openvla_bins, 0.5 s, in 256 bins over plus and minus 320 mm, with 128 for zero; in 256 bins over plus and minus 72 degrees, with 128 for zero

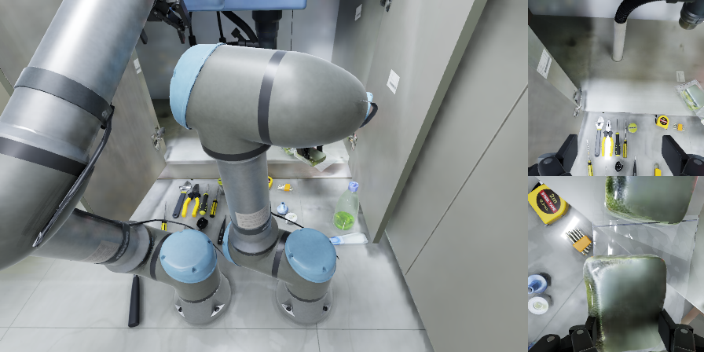R 177 -73 950, 17 74 65, 76 -51 39, 62. L -245 -332 655, 0 36 93, 100 -2 1, 88. Camera 739, -2 -76 -65

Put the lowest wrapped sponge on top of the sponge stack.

120 113 130 128 130 130 62 128 128 128 128 128 128 255
